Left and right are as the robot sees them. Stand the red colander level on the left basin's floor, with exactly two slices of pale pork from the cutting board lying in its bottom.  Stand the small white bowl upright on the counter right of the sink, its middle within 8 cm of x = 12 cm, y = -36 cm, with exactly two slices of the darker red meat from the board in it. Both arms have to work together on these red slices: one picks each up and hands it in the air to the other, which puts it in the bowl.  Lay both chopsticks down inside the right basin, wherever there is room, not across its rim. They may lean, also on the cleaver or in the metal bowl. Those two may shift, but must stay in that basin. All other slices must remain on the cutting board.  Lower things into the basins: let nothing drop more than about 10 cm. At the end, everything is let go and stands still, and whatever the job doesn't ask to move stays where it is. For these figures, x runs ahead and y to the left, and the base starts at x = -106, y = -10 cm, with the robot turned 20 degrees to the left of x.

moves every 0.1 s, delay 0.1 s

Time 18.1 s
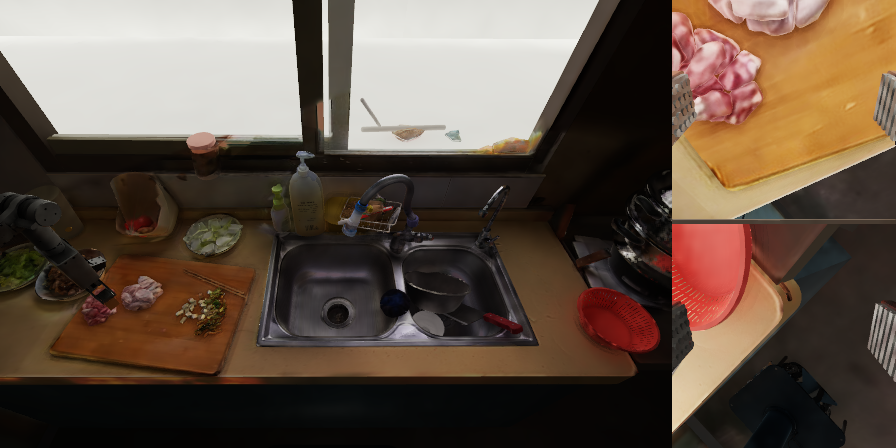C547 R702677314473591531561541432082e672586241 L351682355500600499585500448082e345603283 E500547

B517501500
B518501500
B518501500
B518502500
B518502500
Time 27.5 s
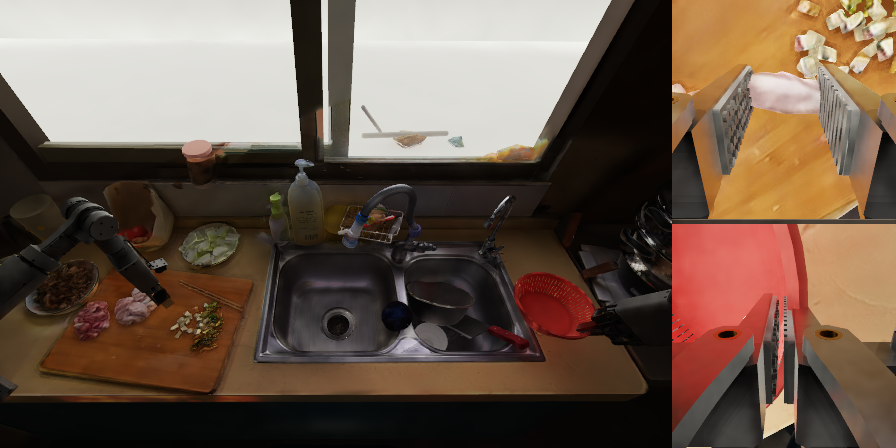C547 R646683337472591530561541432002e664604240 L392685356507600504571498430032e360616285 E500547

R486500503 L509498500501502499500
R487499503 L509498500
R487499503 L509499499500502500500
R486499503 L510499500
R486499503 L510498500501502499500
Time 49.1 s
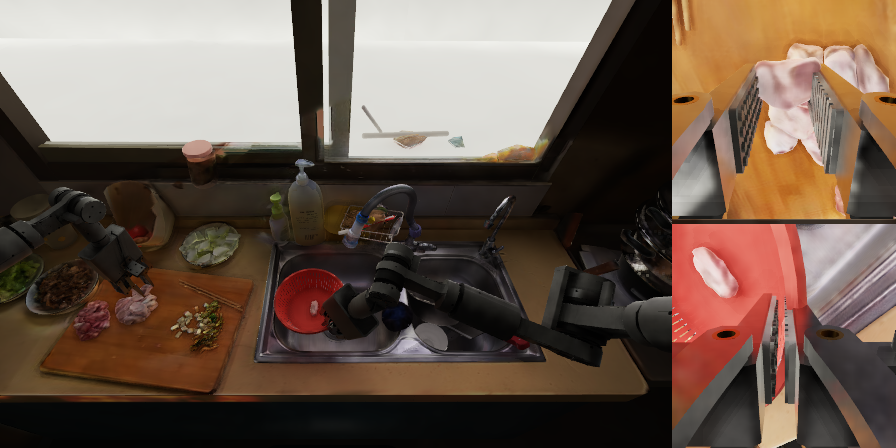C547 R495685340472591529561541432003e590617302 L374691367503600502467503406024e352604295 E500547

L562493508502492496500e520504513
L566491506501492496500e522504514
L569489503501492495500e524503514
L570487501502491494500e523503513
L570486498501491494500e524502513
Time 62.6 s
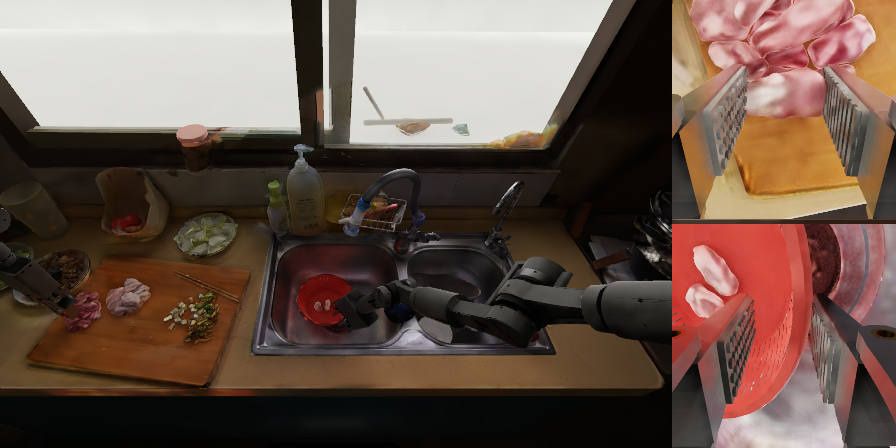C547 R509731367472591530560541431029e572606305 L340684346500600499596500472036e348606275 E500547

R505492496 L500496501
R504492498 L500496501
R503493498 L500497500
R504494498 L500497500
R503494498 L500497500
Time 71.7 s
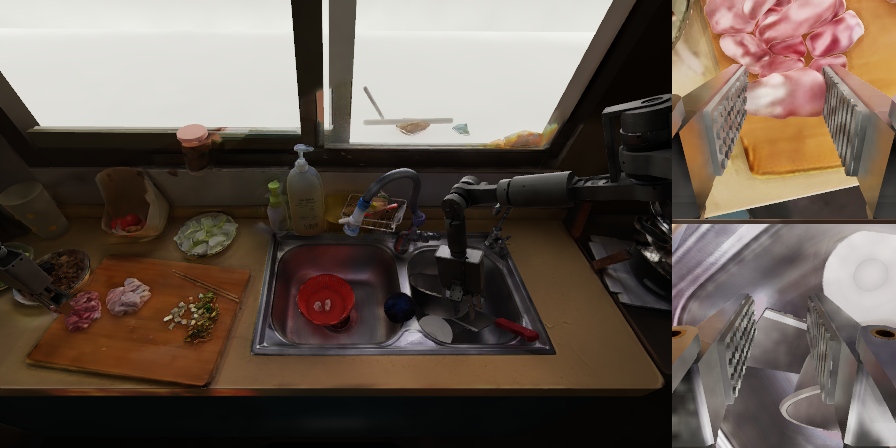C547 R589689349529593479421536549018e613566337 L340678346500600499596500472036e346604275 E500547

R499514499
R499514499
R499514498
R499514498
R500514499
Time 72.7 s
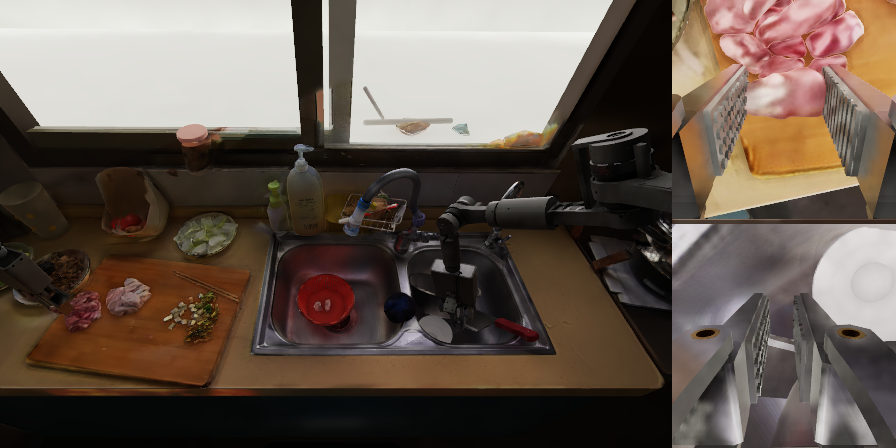C547 R589702348528593478420536549012e608576333 L340678346500600499596500472036e346604275 E500547

R500508499
R500507499
R500509500
R500509499
R500505499
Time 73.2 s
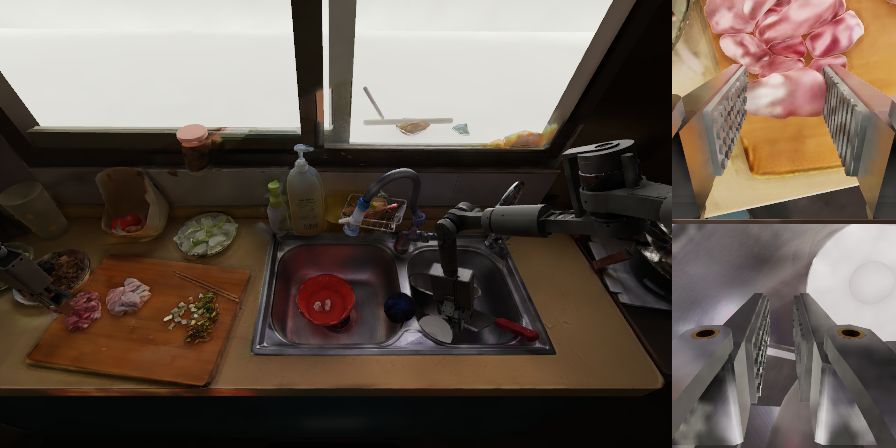C547 R589707349528593478420536549012e605579332 L340678346500600499596500472036e346604275 E500547

R499505499
R500506500
R500506500
R500506499
R500505499
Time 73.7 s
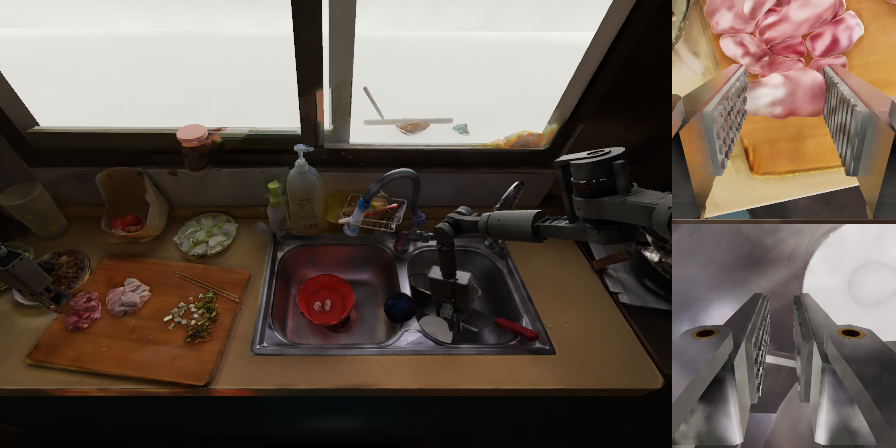C547 R589710349528593478420536549012e603581331 L340678346500600499596500472036e346604275 E500547

R500505500
R500505500
R500505499
R500504499
R500504500
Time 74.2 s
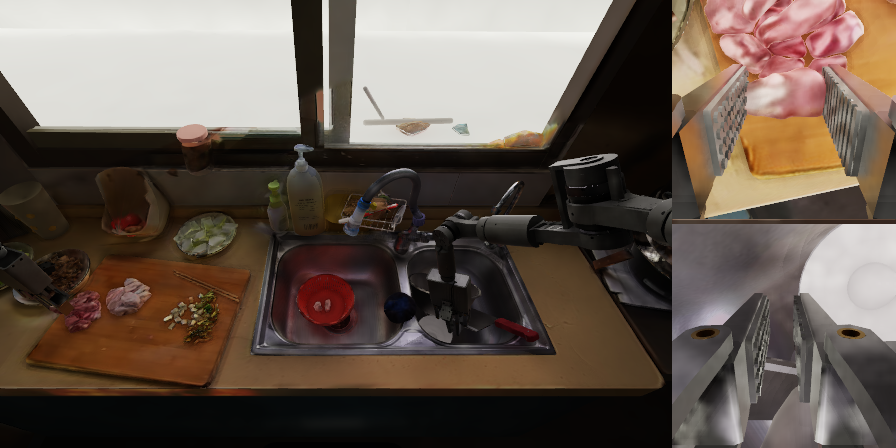C547 R589712349528593478420536549012e602583330 L340678346500600499596500472036e346604275 E500547

R500505500
R500504499
R500504499
R500504500
R500504500
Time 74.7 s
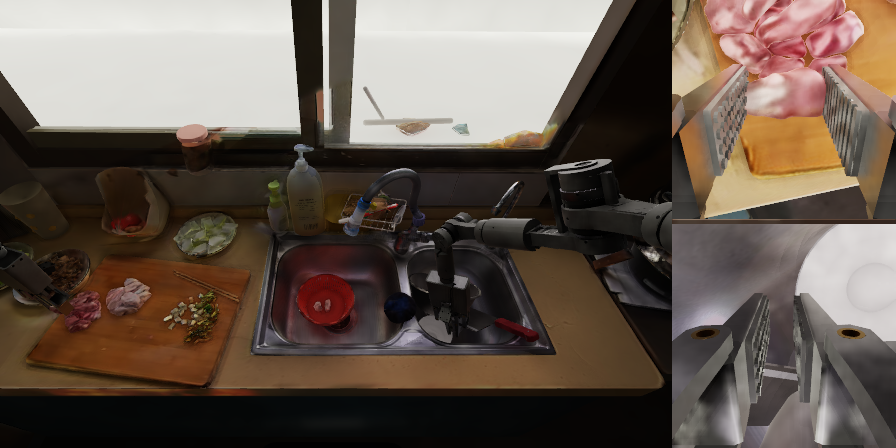C547 R589714349528593478420536549012e600585329 L340678346500600499596500472036e346604275 E500547

R500503500
hold
hold
hold
hold
R500506500500500500527
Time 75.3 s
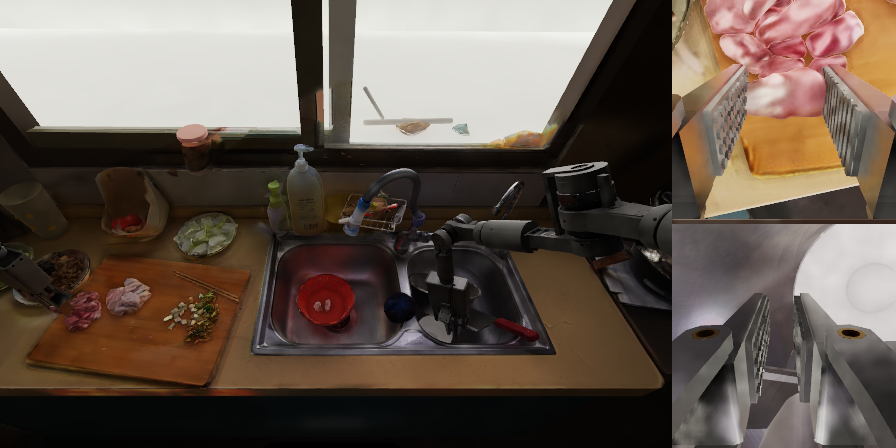C547 R589715349528593478420536549012e599586328 L340678346500600499596500472036e346604275 E500547

R500512499500500500527
R499514498500500500519
R499514498
R499513498
R499514498
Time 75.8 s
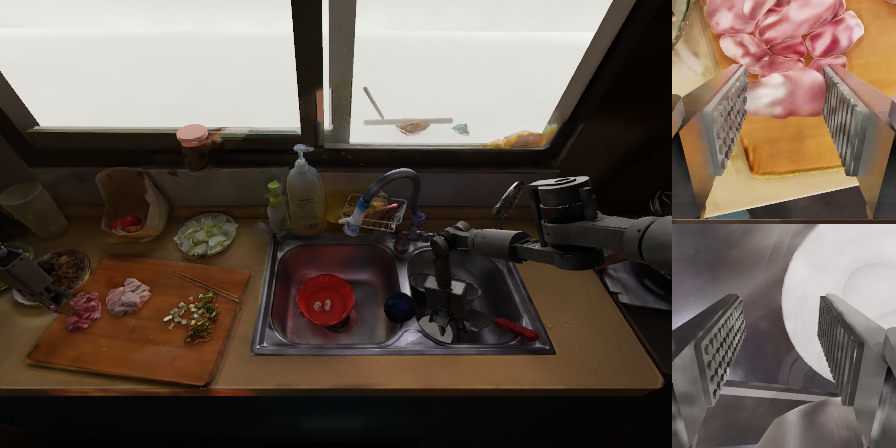C547 R589721349528593478420535548038e592590325 L340678346500600499596500472036e346604275 E500547

R499514498
R499513497
R498513497
R499515499
R500512500
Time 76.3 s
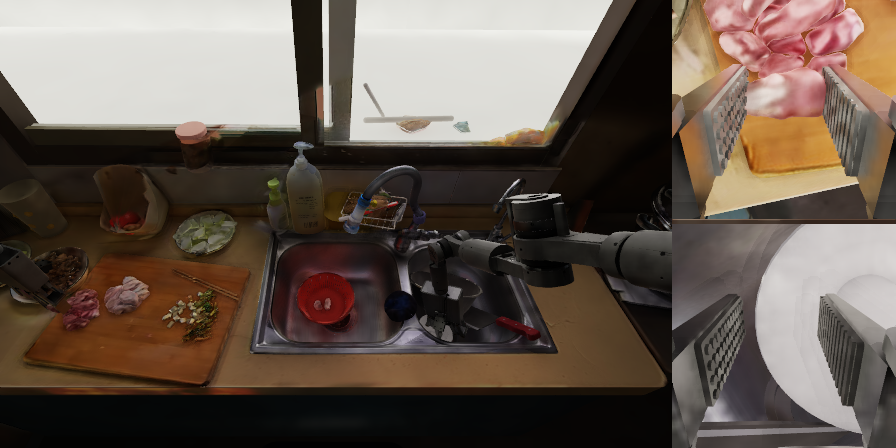C548 R580733350528594479420535548038e574601322 L331683346500600499596500472036e338611275 E500547

R500508500500500500462
R499506499500500500462
R500503498500500500474
R500500500500500500475
R500500500500500500475
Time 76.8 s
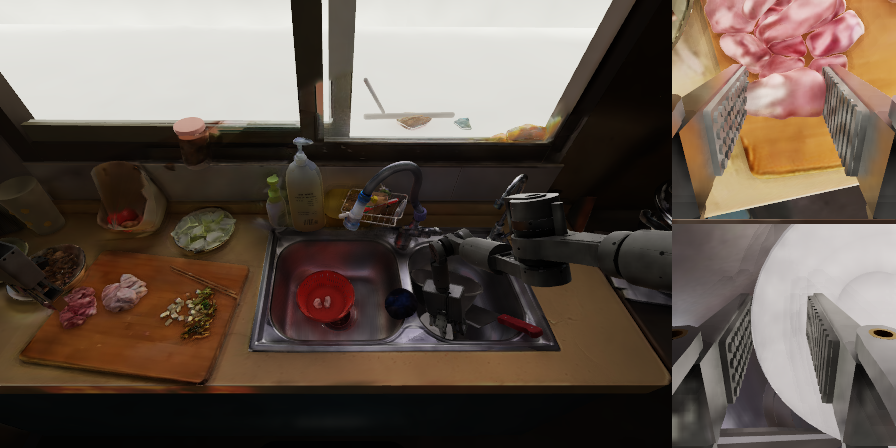C547 R583727347529593478419536547026e575595319 L333675344500600499596500472036e339605274 E500547

R501507498500500500475
R501505498
R501503499
R502512492501501500477
R503508496501501500477
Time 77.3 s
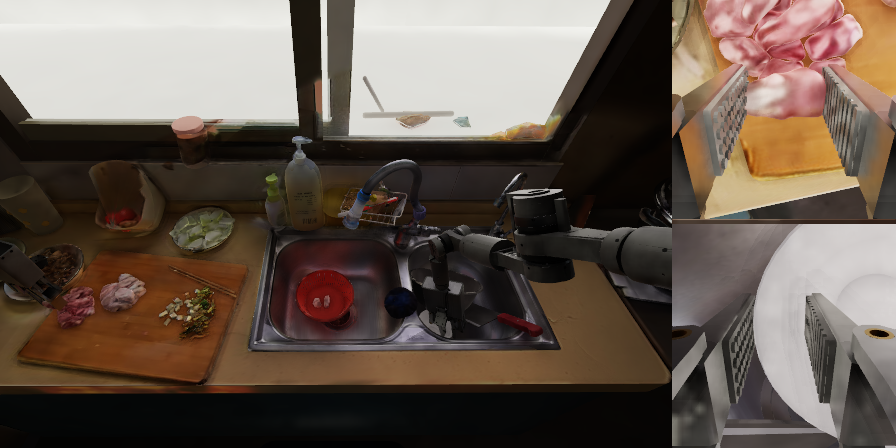C547 R585724349529593478419536546024e579593321 L336673343500600499596500473036e342604273 E500547

R502505495500501500476
R504519488501502500479
R509526484501502500481
R510534479502503499482
R512541475502504499484
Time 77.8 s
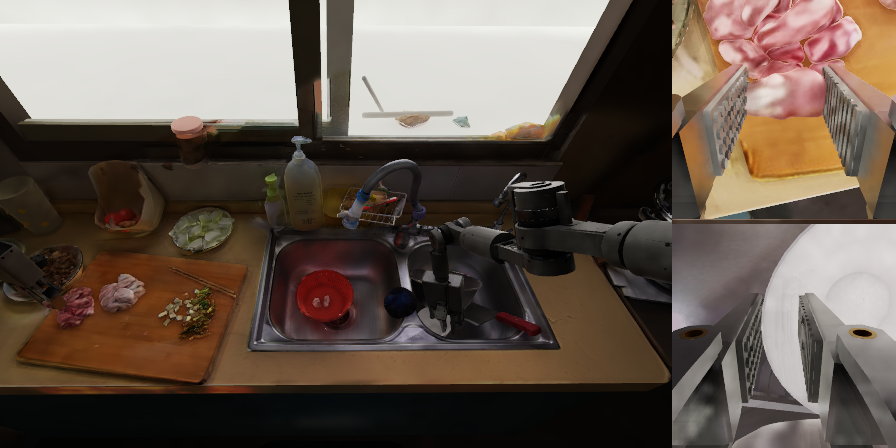C547 R584720352528593478417536542016e579591323 L336673343500600499596500473036e342604273 E500547

R513547471503505499486
R518561464504507498489 L500502501
R517563459504508498493
R518565454503509498500e504535470 L500504500e503496498
R521579447505510497500e505542466 L500502499e502495498
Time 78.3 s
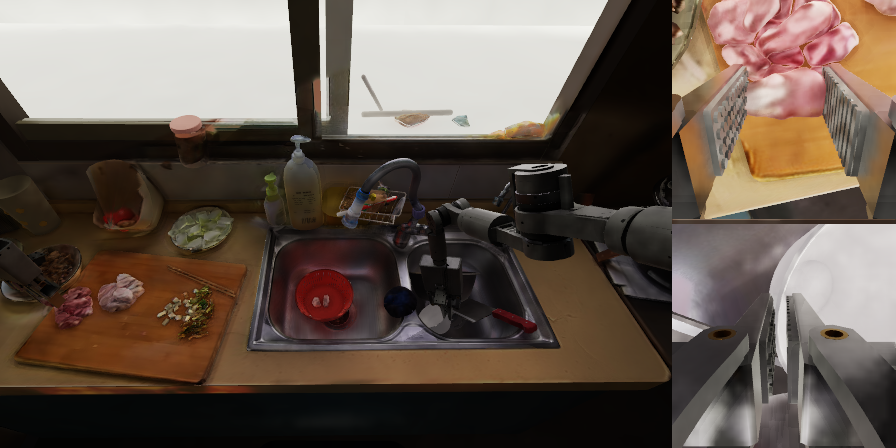C547 R584716358529594480416535541008e577587325 L336671344500600500596500473036e341603273 E500547

R510534464498502499490e504517482 L499502500e504497499
R500528461495497502485e504512484 Le505496500
R502529456494497501495e505514482 Le505495499
R499528454493496502495e503514483 Le504495499
R495527453492496502495e502513483 Le504496499
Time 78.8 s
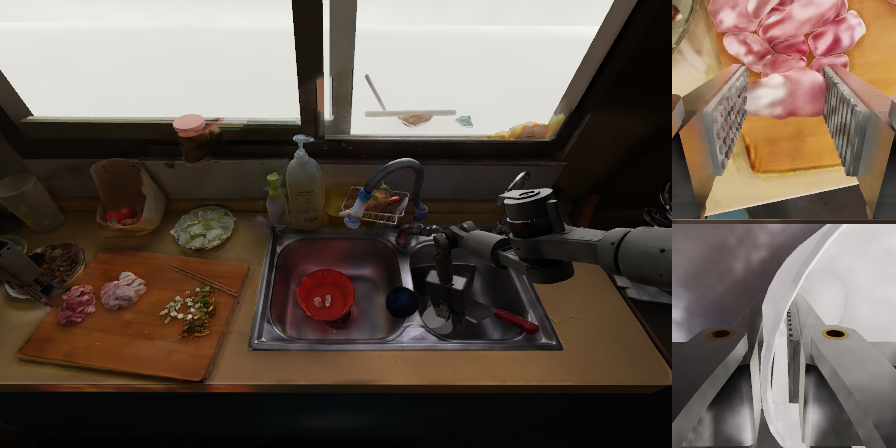C547 R589724356530594484421534552005e578593321 L336671344500600499596500473036e341603273 E500547

R489531447491496503495e502515482
R495522460493496502494e502510486 Le504497500
R485532445490494504495e502515482 Le504497499
R479527451491494505495e500512484 Le504496499
R478532447490493506495e501514483 Le504497499
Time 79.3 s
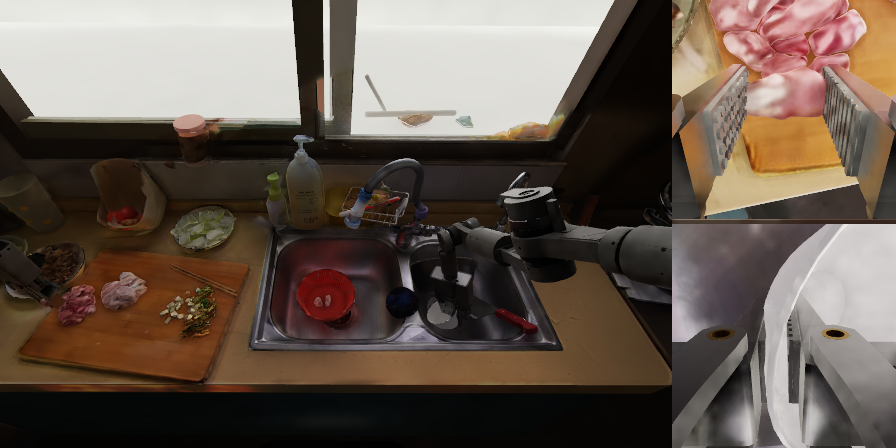C547 R593723357532593484423535554006e579593321 L336672344500600499596500473036e341603273 E500547

R474532446490494506494e498514482 Le504497499
R487522461493495504494e500509487 Le504497499
R477531441489495506495e500514483 Le504497499
R470540432488493508495e500517480 Le503495499
R471532442490494506494e495514481 Le504496499
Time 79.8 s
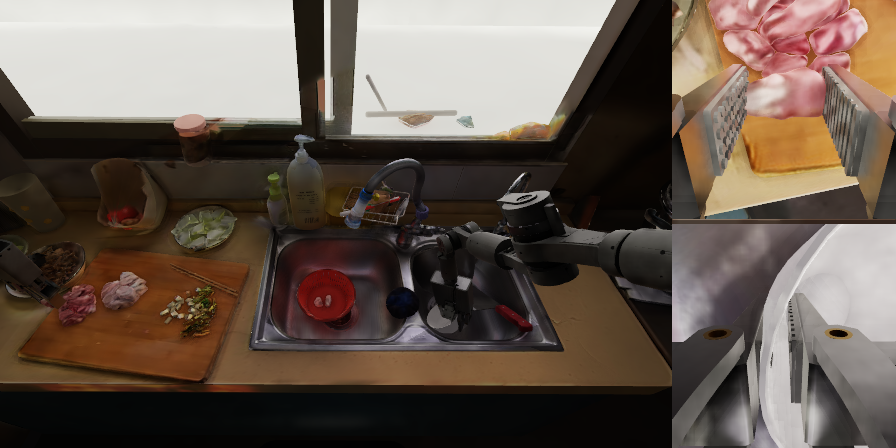C547 R593722358533593485424535554006e579594321 L336672344500600499596500473036e341603273 E500547

R474535442489492507495e499515482 L500498500e503495499
R470530450490493508495e498511484
R470532444489494508495e499514483
R469533439489496507494e497514482 Le504497499
R465535444489494509500e499513483 Le504497499
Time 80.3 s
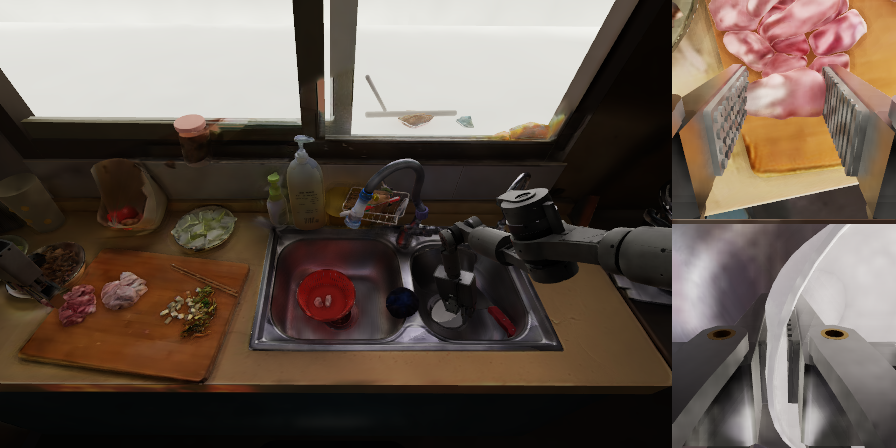C547 R595723357534593485424537553006e579593321 L336672344500600499596500473036e341603273 E500547

R468531445490494507494e497512484
R467535446490493509500e500513484 L500502500e504498499
R463534444490495509495e498512484
R492511480496497502495e499502492
R467531445489495508500e498511485
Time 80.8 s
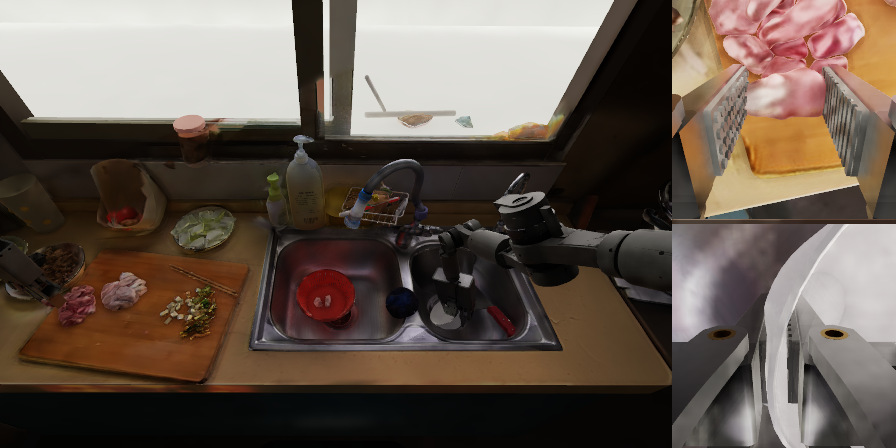C547 R595724357534593485423536553006e579594320 L336672344500600499596500473036e341603273 E500547

R474523461492496506494e498507488 Le504497499
R461535439489496509496e496513483 Le504497499
R491510478496497503494e499500492 Le505496499
R466533443490495509500e499510484 Le504494499
R473523457492496507494e498506488
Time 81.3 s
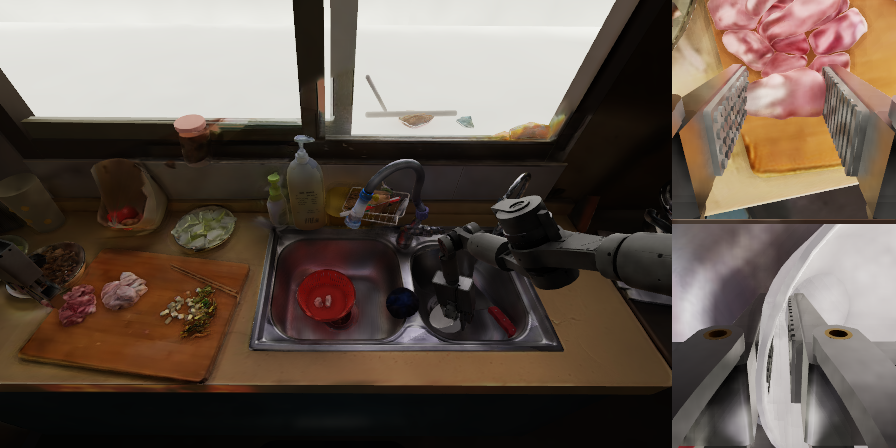C547 R596723358535593486424537553006e579595320 L336672344500600499596500473036e341603273 E500547

R460536442489493510495e498512485
R487510481496497504494
R458535444489494511500e498513485
R456535440488496510494e495513484
R457537431487496509495e495516482
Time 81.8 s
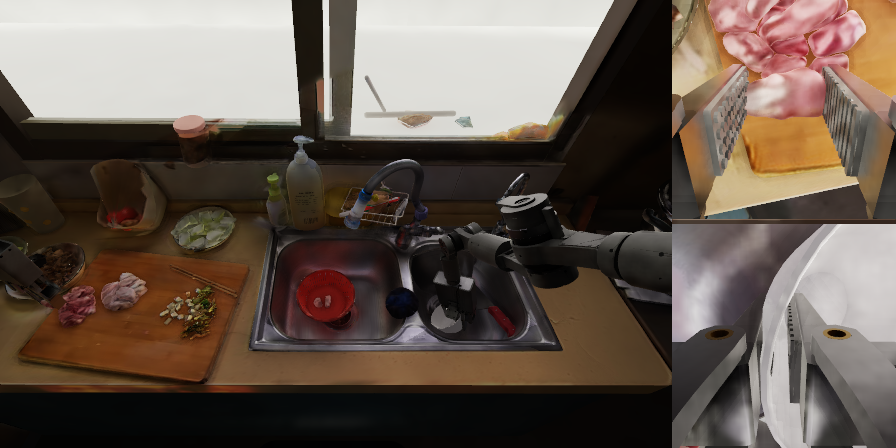C547 R596725356534593485423537552006e579595320 L336672343500600499596500473036e341603273 E500547

R472523457492497506494e497507488 Le504497499
R453534436488495511500e496511483 Le503495499
R468523458492495508493e497506488 Le504495499
R446539430487496512495e492514480 Le504496499
R483514470494498504495e498502492
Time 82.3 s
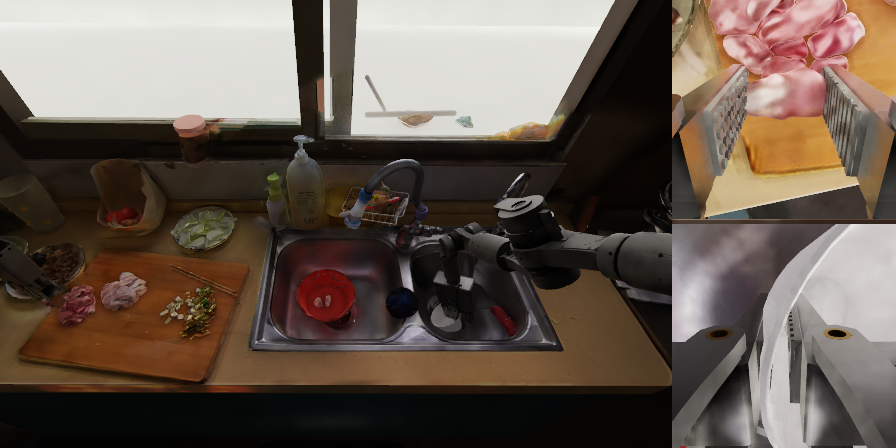C547 R597722360535593487423537552006e580595320 L336672344500600499596500473036e341603273 E500547

R458534435488498509500e497513484
R451542424487498510496e496517480
R465522457492496507495e499508488
R454533447492497511495e498512485
R461527455493497509495e498509487
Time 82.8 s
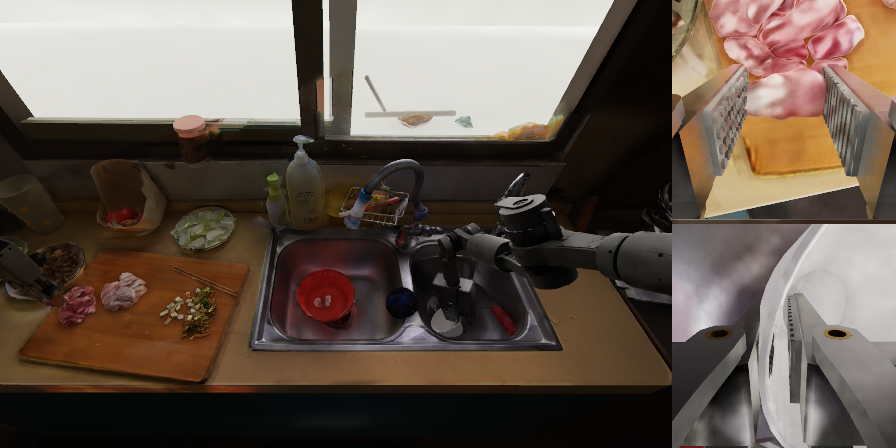C547 R595724354534592483423538551006e579595320 L336672344500600500596500473036e341603273 E500547

R473523458493497507495e493511484
R467528451492496508496e493514482
R499507482496495501494e487507486
R480526456492493506495e490515481
R477525456492494506495e491514483
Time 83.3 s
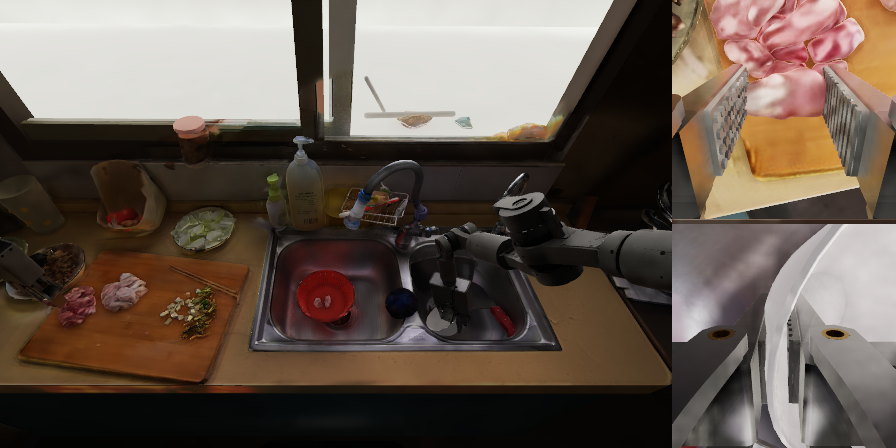C547 R592725354532593483423536553006e581594321 L336672344500600500596500473036e341603273 E500547

R476527450491495506495e490516482
R469532440489496507495e488519479
R482521455491494503494e487514483
R492511476496499501495e490508488
R474527450491496506500e489516482
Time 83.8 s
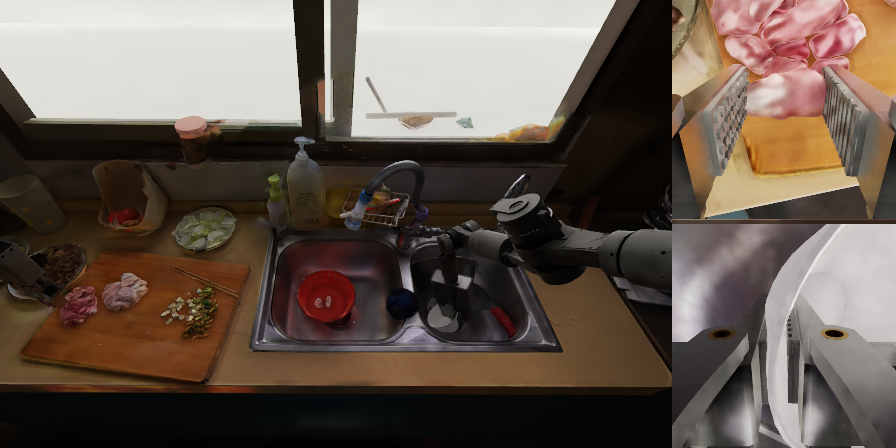C547 R593724356532593484422536551005e581594321 L336673344500600500596500473036e341603273 E500547

R475525450491497506495e490515483
R483519462493498504495e491511486
R490517465493497502495e488512484
R493508483497499502495e492505491
R471531438488497506496e489518480
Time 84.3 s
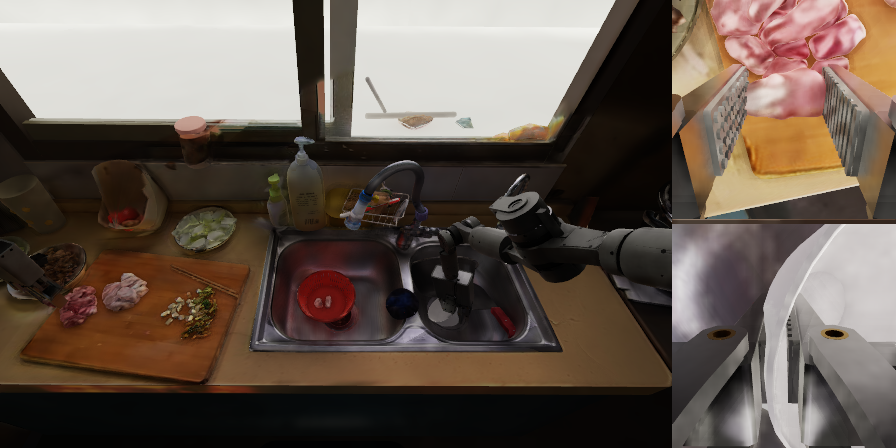C547 R593724358532594486422535552006e581593322 L336673344500600500596500473036e341603273 E500547

R483517462492497504494e488512485
R469528448490495507500e487516481
R468525453491497507495e488513484
R471526454491495507496e489514483
R473526454492496506495e491513485
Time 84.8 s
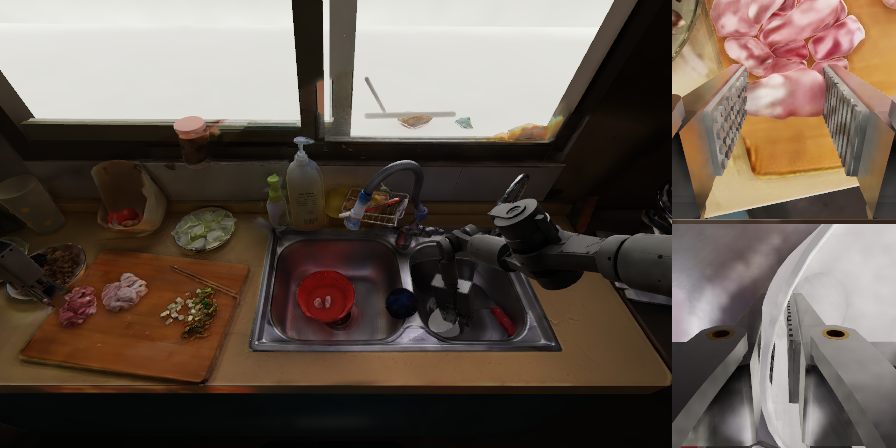C547 R595724356534593484423537552005e581595320 L336673344500600500596500473036e341603273 E500547

R463528451491495509496e489514484
R463527449490495508495e488514483
R460529443489496508495e485516481
R477517465494497505495e491509488
R480518463493498504495e492510487
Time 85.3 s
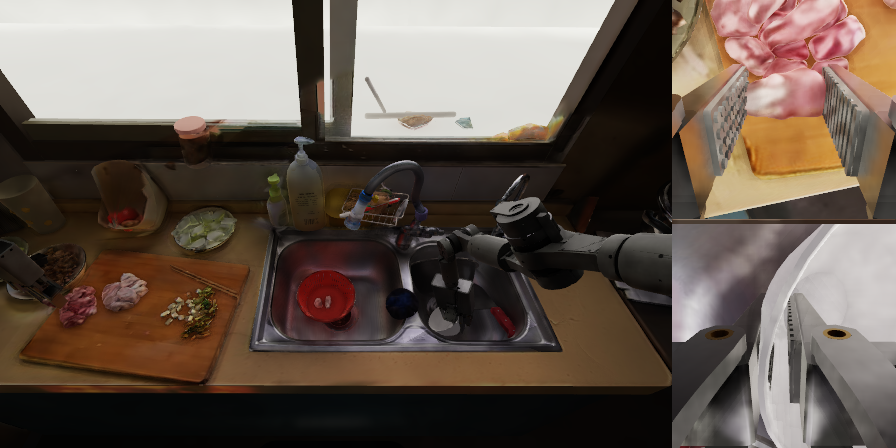C547 R595724356534593485422536551006e581595320 L336673344500600500596500473036e341603273 E500547

R471524454492497507496e492513485
R470522459493497507495e494511487
R467528450491497507495e493514485
R479518463493497505495e495511490
R460530451491496509495e492515485
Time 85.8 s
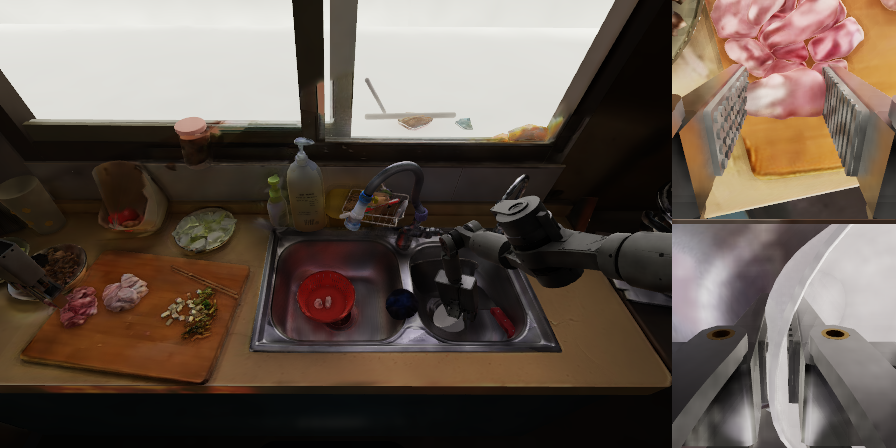C547 R594725354535592484423538552006e578596319 L334674345500600500596500472036e338604274 E500547

R465526455492496508495e491514486
R458529455491495510495e492514486
R459528451491495509495e490515485
R473519464493498506495e497509491
R471519461492497506495e495511490
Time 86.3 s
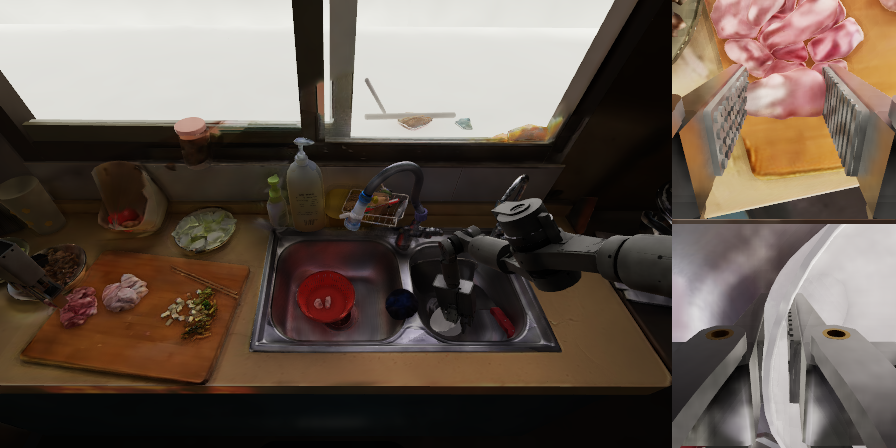C547 R596725356535592486423537552006e577597319 L333674345500600500596500472036e338604274 E500547

R452532444489496511496e493515486
R472519464493498506494e497509492
R454528453491496511500e494513488
R455526453491496509495e494511489
R459526459492496510495e496511490
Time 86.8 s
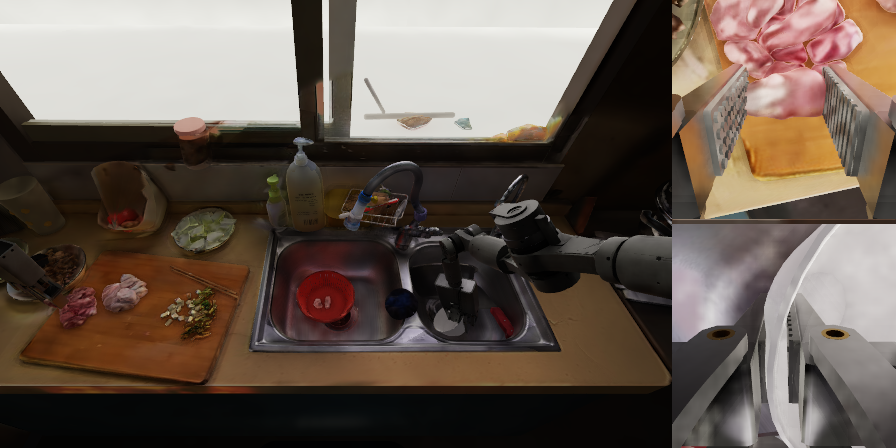C547 R594726352534592483423538551006e577597318 L334674345500600500596500472036e338604274 E500547

R487508486497498503494
R467525462493498508494e499511491
R476517472495498506494e501507495
R466525456492498507495e499511491
R469520462493497506495e499509493
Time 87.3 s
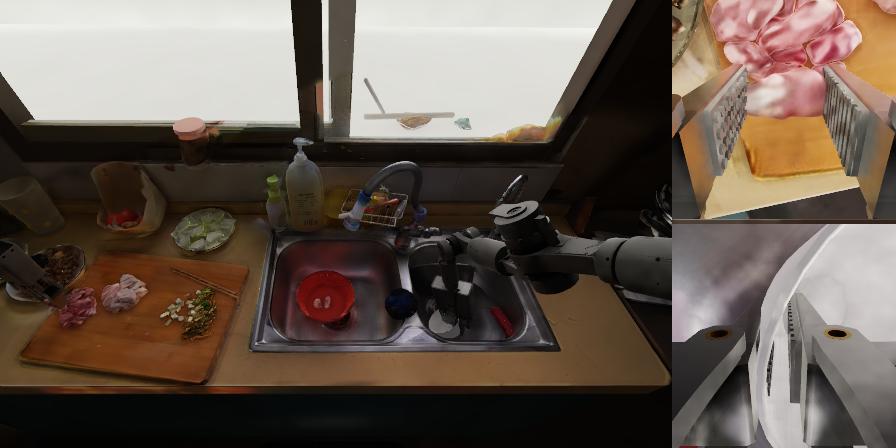C547 R593726354534593484422537551006e576597318 L333674345500600500596500472036e338604274 E500547

R460529454492498509495e498512489
R489507488497498502495
R466527458493497508500e499512490
R490506488497498502494e503502499
R465528456492497509500e501513490
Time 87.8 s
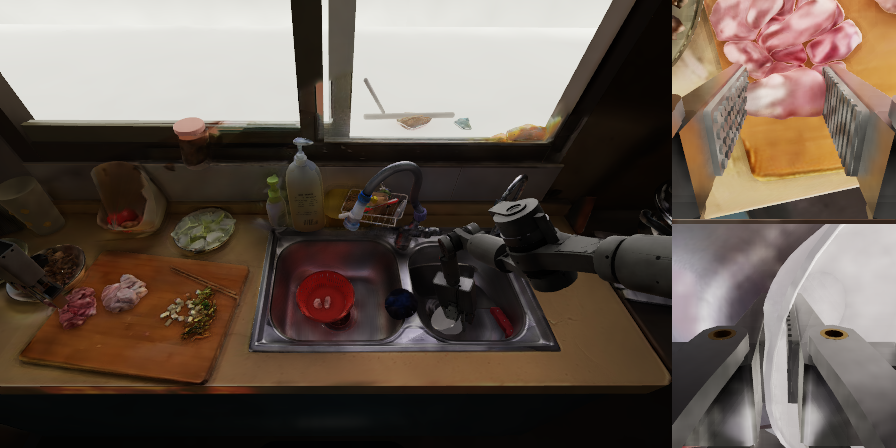C547 R592726353534593483423538551005e576596318 L333674345500600500596500472036e338604274 E500547

R461525456492497508495e497511491
R463526460493496509500e500511491
R481517472495495504495e500507495
R491506487497498502495
R466528453491496508496e499513489
